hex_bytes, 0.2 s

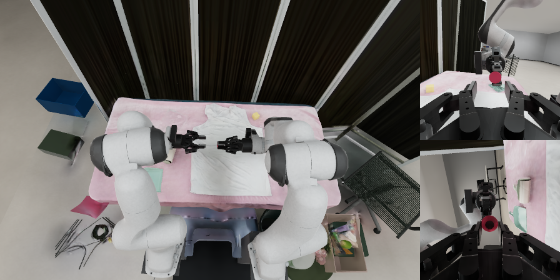R 77 963 529, -100 6 2, 5 99 -11, 26. L -17 961 548, 100 0 -2, -2 -9 -100, 45. Camera 1164, 2 86 50, 100 -2 0

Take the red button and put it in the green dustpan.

8117EC84382B80D7FEFEA8018027FC800800800783
